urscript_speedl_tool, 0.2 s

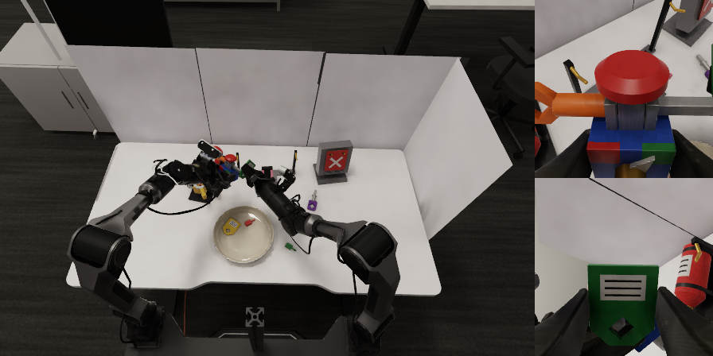R -44 781 547, -60 5 80, 37 90 22, 45. L -121 816 562, 54 68 49, 74 -10 -67, 48. Camera 1028, 1 83 55, 100 -1 0

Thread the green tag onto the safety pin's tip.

speedl(in_tool([-0.003, 0.000, 0.010, 0.01, 0.00, 0.00]), a=5) # right
rq_move(155) # right
speedl(in_tool([0.000, 0.000, 0.000, 0.00, 0.00, 0.00]), a=5) # left
rq_move(160) # left
